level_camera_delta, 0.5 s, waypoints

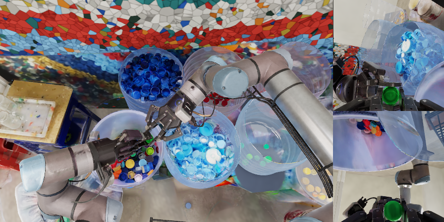R -55 652 177, -69 30 -66, 69 0 -73, 29. L -62 645 174, 80 45 39, -34 89 -32, 28. Camera 1005, 0 92 38, 100 0 0

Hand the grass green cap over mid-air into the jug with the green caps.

R500500500500500500471 L500500500500500500513
